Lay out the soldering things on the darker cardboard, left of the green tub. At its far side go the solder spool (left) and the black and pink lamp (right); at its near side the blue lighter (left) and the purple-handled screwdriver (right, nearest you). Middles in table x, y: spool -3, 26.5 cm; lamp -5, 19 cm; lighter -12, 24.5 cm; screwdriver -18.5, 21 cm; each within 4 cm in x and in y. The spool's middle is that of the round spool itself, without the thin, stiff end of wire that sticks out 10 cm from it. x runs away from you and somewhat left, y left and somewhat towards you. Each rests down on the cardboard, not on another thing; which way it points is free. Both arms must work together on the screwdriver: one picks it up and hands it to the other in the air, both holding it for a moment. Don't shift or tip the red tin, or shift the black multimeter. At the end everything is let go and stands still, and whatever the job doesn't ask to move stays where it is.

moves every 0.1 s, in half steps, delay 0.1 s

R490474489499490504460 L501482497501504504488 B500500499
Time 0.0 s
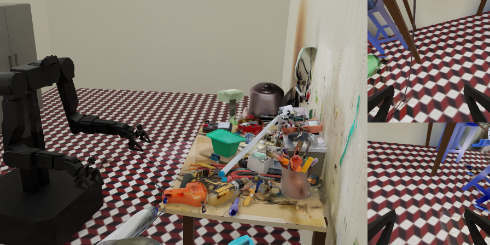C520 R400735659576553463468482407099e286712690 L447736783582553477465514407099e339712830

R477450478500480511460 L502462495504508505488
R470420458493476509468 L507432491504512505493
R470412453493476509488 L514412493506516504500
R473416459495476510500 L521396493509518501500
R474412458494476508500 L517396489508518504500
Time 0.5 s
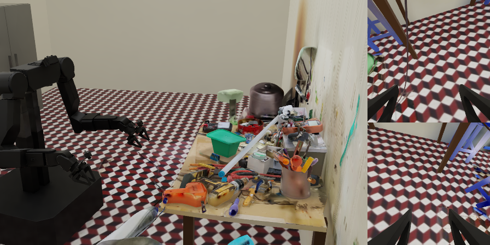C520 R393725655575564481492480402053e281705676 L446727781572564473455515412087e345710832

R477406455494476506500 L512400487508518504500
R477408453492476507500 L513402489508518504500
R476412456493476509500 L511404490508520506500
R474412456493476511500 L514404491510520505500
R476414456493476509500 L514402491510518503500
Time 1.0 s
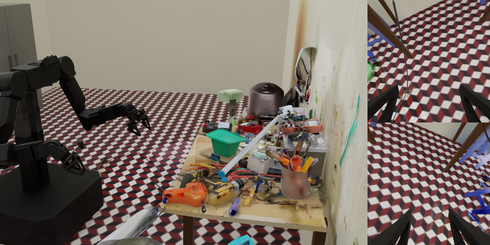C520 R386707648570572498518480404053e278691657 L446708777559573467439514422087e359705834

R476414456493476509500 L512404492508518506500
R473422454496476512500 L509408490508518506500
R472428453495476515500 L513408493510518505500e583434530
R472434453495476515500 L510412492511518507500e595400568
R474436458495476515500 L513416506517516505500
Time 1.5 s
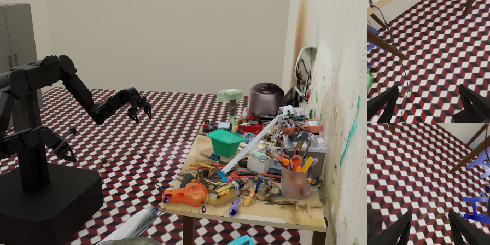C520 R379688641562578513543481412053e277672641 L447688772545580461426510434087e377690838

R473436454495478517500e498384441 L513416506517516505500
R474434456497478514500e497374446 L509420501515516507500e581344566
R465434449493480517500 L509428501515516507500e566354548
R469436454495480517500 L514434510515512505500
R487464469496490508500 L512464509508506504500
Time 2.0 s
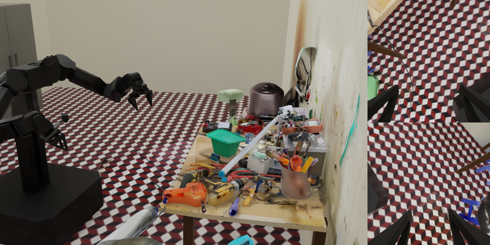C520 R372671633546585524565486425053e278649631 L447669770533587463416510447087e395662852

R500490481e502470493 L509488507e508468510
R495508493e494482496 L504506511e500486511
R493504492 L503504514
R499494492 L507494513
R500494494 L504494511
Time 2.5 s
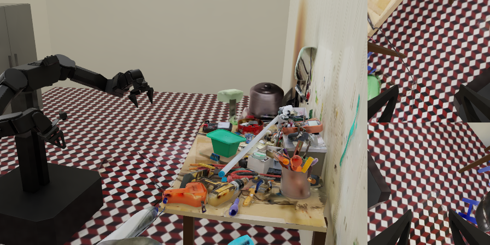C520 R372671632545586524565487425053e279644629 L448669770532588464415510448087e397656853

R500494494 L503494509
R499498496 L501496504
R499500496
hold
hold
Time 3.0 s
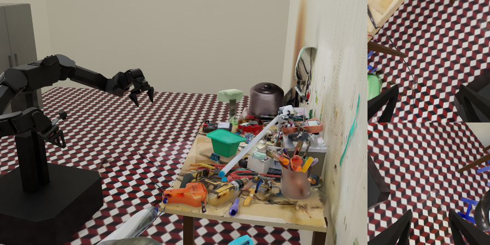C520 R372670631546586524565486425053e279644629 L448668771533588465416510447087e398655853

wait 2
B505499501
B509497502
B514496502
B518494502
B519493502
B520492502
B520492503
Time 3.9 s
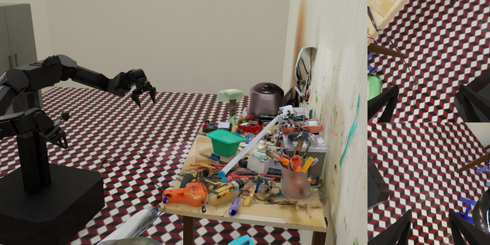C520 R375670629546586524565486425053e282644627 L452668769533588465416510447087e401655851

B520492503
B520492503
B520492503
B520492503
B519492503
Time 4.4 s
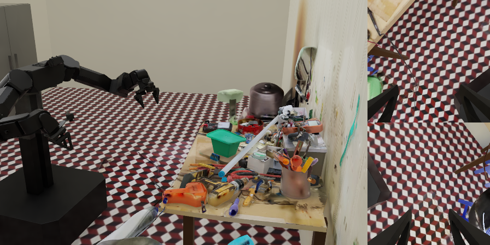C520 R382670626546586524566486426053e289644623 L457668766533588465416510447087e405655848

B519492503
B519492503
B520493503
B520493503
B520493503
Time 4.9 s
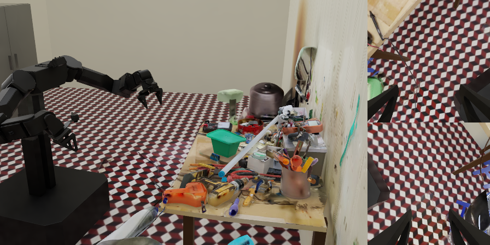C520 R388670623545586524566486426053e295644619 L462668764533588465416510446087e410655845

B520492503
B520492503
B520492502
B520492502
B520492503
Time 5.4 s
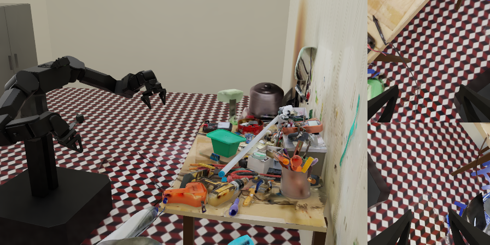C520 R394670619545586525567486427053e301644615 L467668761533588465417510445087e414655842

B519492503
B519492503
B519492503
B519492503
B520492503
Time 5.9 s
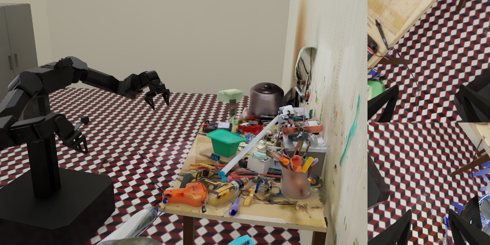C520 R399670617545586525567486427053e306644612 L471668759534588466417510445087e418655839

B520492503
B520492503
B520492503
B520493503
B520493503
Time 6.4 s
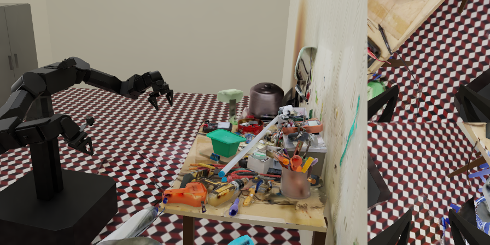C520 R405670613545586525568486428053e312644608 L477668756534588466418510444087e423655836

B520493503
B519492503
B519492503
B519492503
B519492502
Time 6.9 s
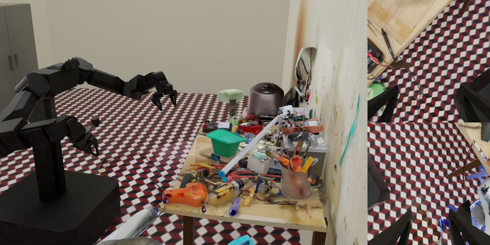C520 R411670611545586526568486428053e319644605 L482668754534588466418510444087e427655833

B520492502
B520492503
B520492503
B520492503
B520492503
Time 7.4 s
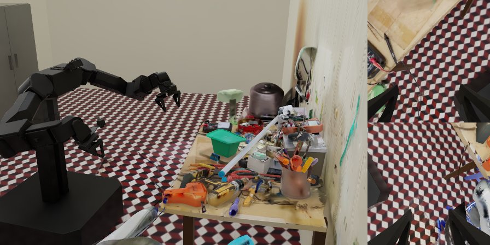C520 R418670607545586526569486429053e325644600 L487668751534588466418510443087e432655830

B520492503
B520492503
B519492503
B519492503
B519492503
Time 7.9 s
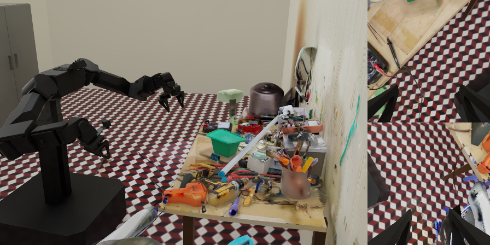C520 R424670605544586526569486429053e331644597 L492668749535588467419510443087e436655828

B519493503
B520493502
B520493502
B520492503
B520492503
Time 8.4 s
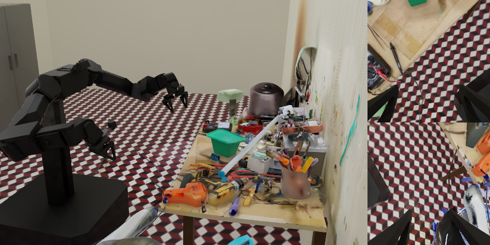C520 R430670602544586527570486430053e337644594 L497668746535588467419510442087e441655825

B520492503
B520492503
B520492503
B519492503
B519492503
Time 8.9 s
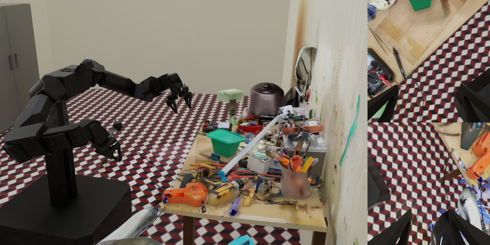C520 R437670599544586527570486430053e344644590 L503668744535588467420510441087e446655822

B519492503
B519492502
B520492502
B520492503
B520492503
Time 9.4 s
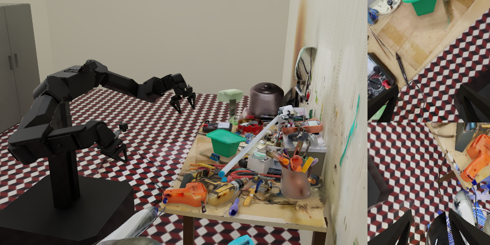C520 R442670596544586527571486431053e350644586 L508668741535588467420510441087e450655819

B520492503
B520492503
B519492503
B519492503
B519492503
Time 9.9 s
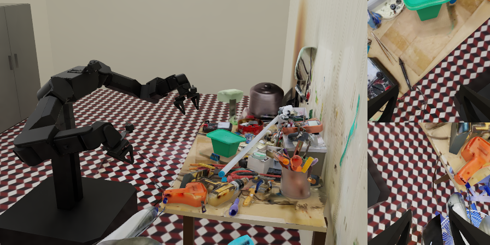C520 R449670593544586527571486431053e356644583 L513668739536588468420510440087e455655816

B519493503
B520493503
B520492503
B520492503
B520492503
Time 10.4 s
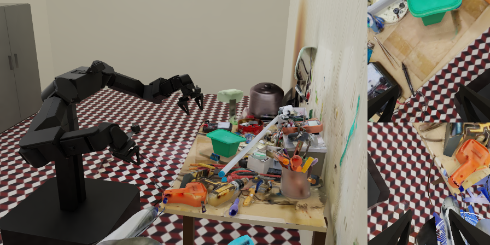C520 R454670591543586528572486432053e362644580 L517668737536588468421510440087e459655814

B520492503
B519492503
B519492503
B519492502
B519492502
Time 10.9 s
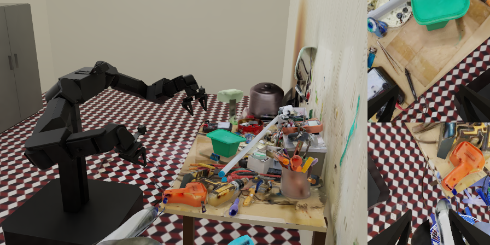C520 R461670588543586528572486432053e368644577 L523668735536588468421510439087e464655811

B520492503
B520492503
B520492503
B520492503
B520492503
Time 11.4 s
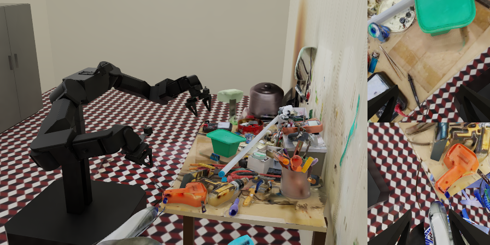C520 R467670585543586528572486433053e375644573 L528668733536588468422510439087e468655809

B519492503
B519492503
B519493503
B519493503
B520493503
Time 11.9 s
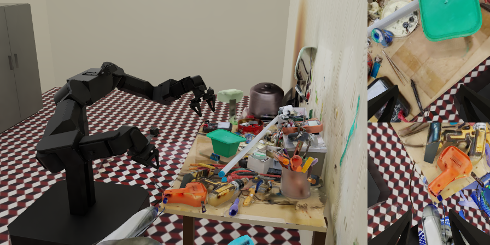C520 R474670583543586529573486433053e381644570 L534668730537588469422510438087e474655806

B520492503
B520492502
B520492503
B520492503
B519492503
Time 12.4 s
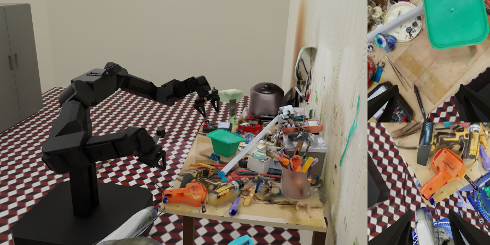C520 R479670580543586529573486434053e387644567 L538668729537588469423510438087e478655804

B519492503
B519492503
B519492503
B520492503
B520492503
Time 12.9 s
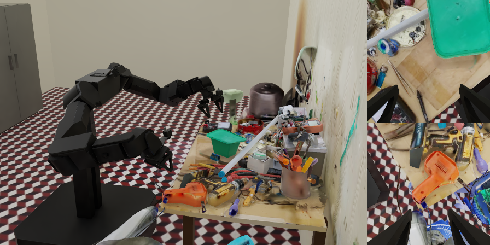C520 R486670578542586529574486434053e394644564 L544668726537588469423510437087e483655801

B520492503
B520492502
B519492502
B519492503
B519492503
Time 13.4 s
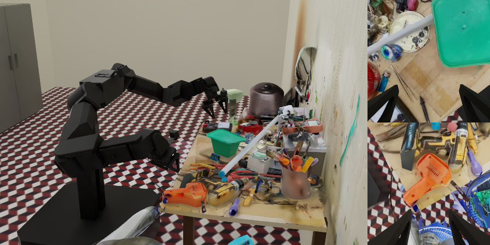C520 R493670575542586530574486435053e401644561 L549668724537588469423510436087e488655799

B519492503
B520492503
B520492503
B520492503
B520492503
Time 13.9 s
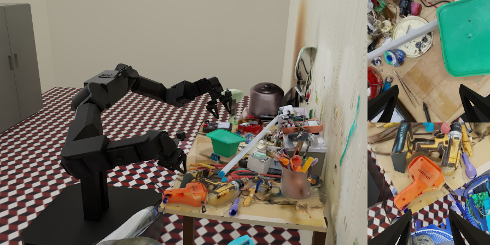C520 R499670573542586530575486435053e407644558 L555668722537588470424510436087e493655796

B519492503
B519492503
B519492503
B519492503
B520492503
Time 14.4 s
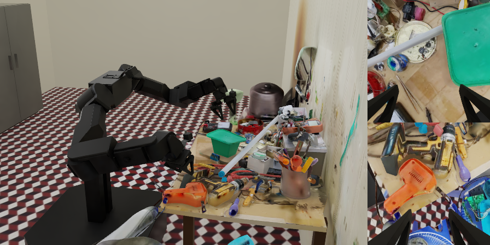C520 R505670570542586530575486436053e414644555 L560668720538588470424510435087e497655794

B520492502
B520493502
B520493503
B519492503
B519492503
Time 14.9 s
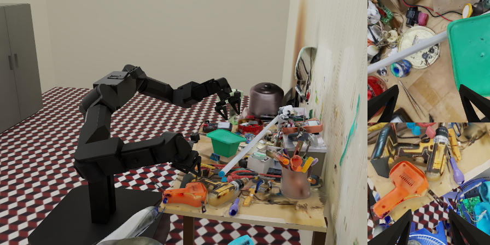C520 R512670568542586530576486436053e420644552 L565668718538588470425510435087e502655791

B519492503
B519492503
B520492503
B520492503
B520492503
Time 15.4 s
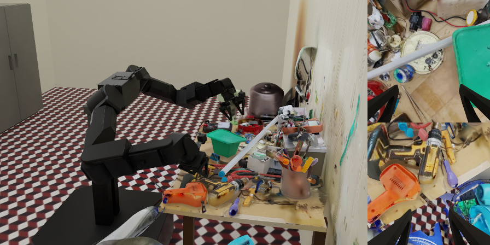C520 R518670566541586531576486437053e427644549 L571668717538588470425510434087e507655789

B520492503
B519492503
B519492503
B519492503
B519492503
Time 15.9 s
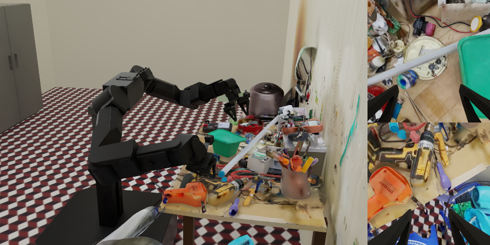C520 R525670564541586531577486437053e433644546 L576668715538588471426510434087e512655787

B519492503
B520492503
B520492502
B520492502
B520492503
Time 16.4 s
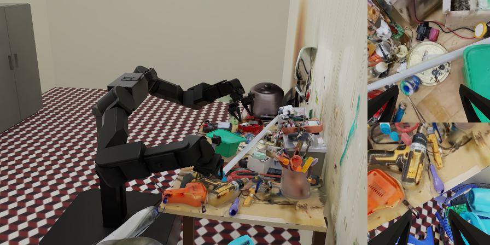C520 R531670562541586531577486438053e439644543 L581668713538588471426510433087e516655785

B515494502
B510496501
B505497501
hold
hold
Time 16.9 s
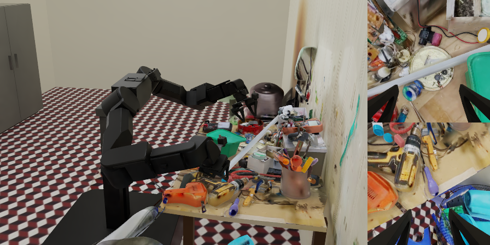C520 R535670560541586531577486438053e443644542 L584668712539588471426510433087e520655783

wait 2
L514516488499504496500
L526534475499510492500
L534554472501510494500e513488490
L532562462499512496500e518486485
L534562470503512495500
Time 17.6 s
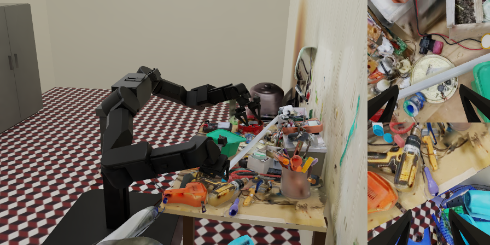C520 R535670560541586532577486438053e444644542 L590676706542584466422515439087e521655781

L542550473499510494500
L539554463499512494500
L535552464499510496500
L523538478500506498500
L519532483502504498500
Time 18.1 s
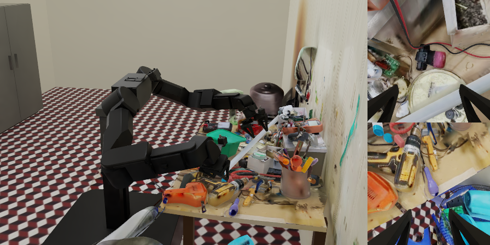C520 R535670560541586532577486438053e444644542 L598685700544581462418519446087e524655776

L517528483
L515528479500504500500
L513522480500504498500
L512516486500502498500
L506512489
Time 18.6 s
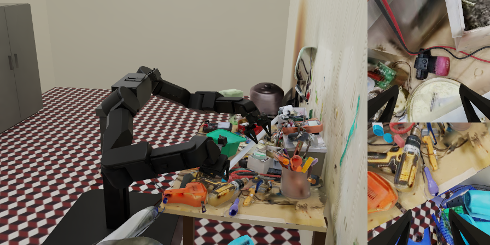C520 R535670560541586532577486438053e444644542 L601691698545580460417521448087e526657773

L506512489
L506514487
L506516485
L506514485
L504510489
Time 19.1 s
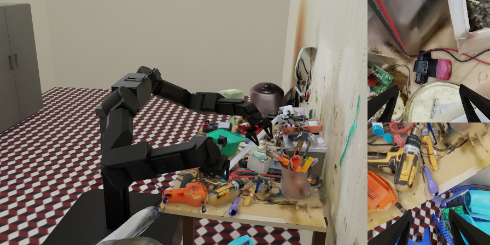C520 R535670560541586532577486438053e444644542 L603693696545580460417521448087e527657771

L503506491
L501502492
L501502492
L501502492
L501502492
L499500492
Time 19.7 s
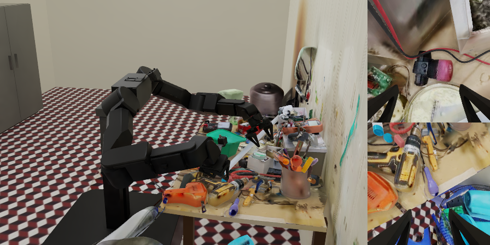C520 R535670560541586532577486438053e444644542 L603694695545580460417521449087e527657770

L499498496
hold
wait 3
L505512491
L511524482
L513534480
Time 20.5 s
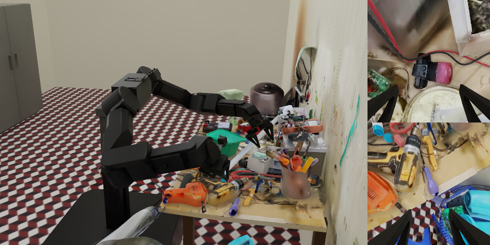C520 R535670560541586532577486438053e444644542 L604696693545579460417522449087e528658769

L512532486
L513524496
L512520498
L510516496
L507514495
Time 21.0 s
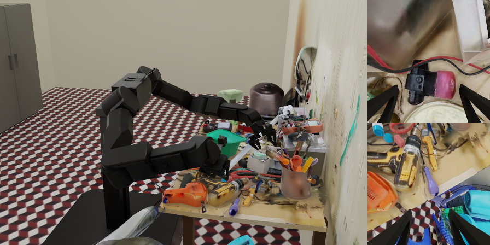C520 R535670560541586532577486438053e444644542 L607701690545580460417521449087e530659764

L508514497
L506510499
L506510499
L504510499
L502506500
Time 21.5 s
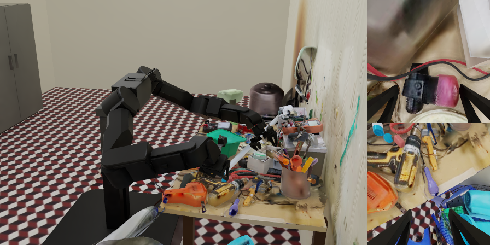C520 R535670560541586532577486438053e444644542 L608704690545580460417521449087e530659762

L502502500
hold
hold
hold
hold
L500502502500500500460
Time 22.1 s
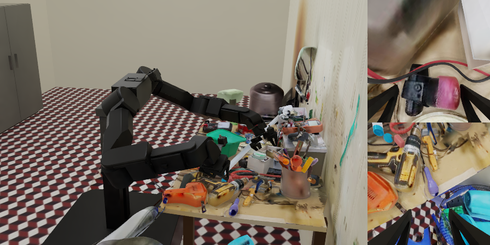C520 R535670560541586532577486438053e444644542 L608704689545580460417521449087e530659762

L500500500500500500460
L500500500500500500460
L498500500500500500460
L498500500500500500460
L500480500
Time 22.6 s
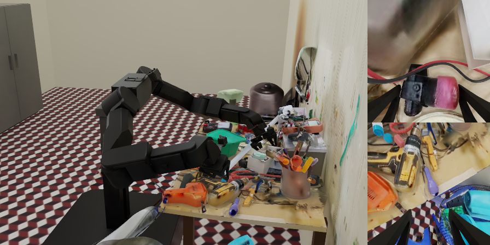C520 R535670560541586532577486438053e444644542 L608704689545580460417521449079e531659762

L498460500
L502462500
L504470499
L503484504
L503490506
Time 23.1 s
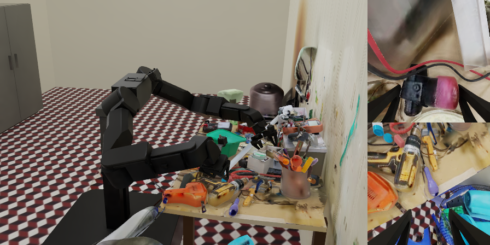C520 R535670560541586532577486438053e444644542 L608701689544581461416521450079e531658762

L503488504
L501492504
L501494504
L501496506
L501500508
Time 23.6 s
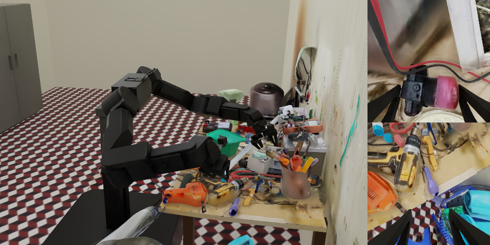C520 R535670560541586532577486438053e444644542 L608699688544580459416521450079e531658762

L501500508
L501500506
hold
hold
hold
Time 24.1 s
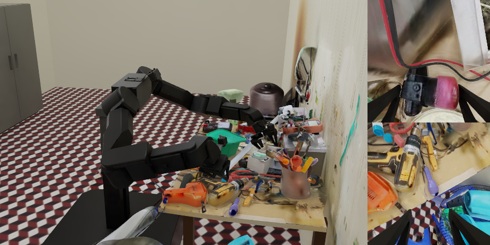C520 R535670560541586532577486438053e444644542 L608699689545580460416521449079e531658762

hold
hold
L491492520
L482484539
L481458548500504500490
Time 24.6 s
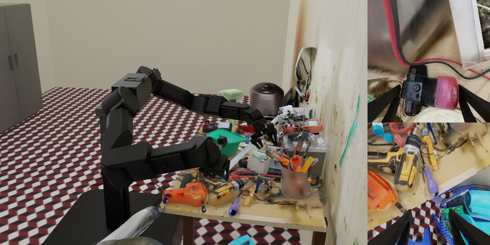C520 R535670560541586532577486438053e444644542 L608698690545580459416521449079e530657764

L478448540502508500490
L470450529502516498490
L462452527499524496490
L456470540499526496490
L451490545500526498490
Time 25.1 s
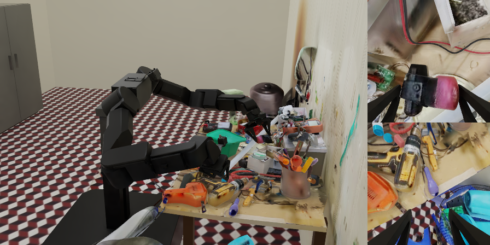C520 R535670560541586532577486438053e444644542 L599689700538580454410521461079e525653776

L444502544500528500490
L439510538502528500490
L437518537502528502490
L433520535502528502490
L434522531502526502490e467504534
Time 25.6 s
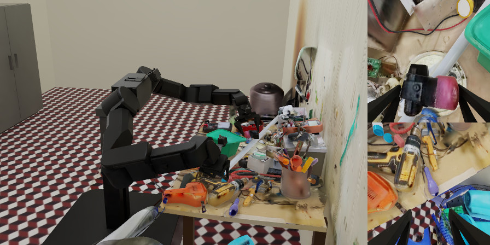C520 R535670560541586532577486438053e444644542 L584687711525579445403522487079e517649788

L430524530502528502490e467508532
L433524525500526502490
L433522527502526502490
L435526525502526502490
L434530519500524502490
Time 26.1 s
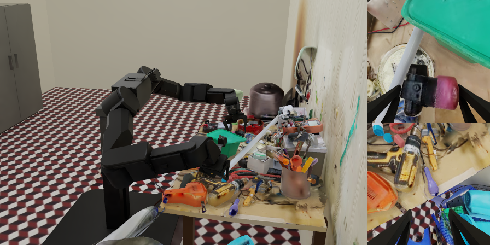C520 R535670560541586532577486438053e444644542 L569691717512580441403521509079e510650795

L449546512500520502490
L463562510502516500490
L482552501500508502490
L491538493
L497524484
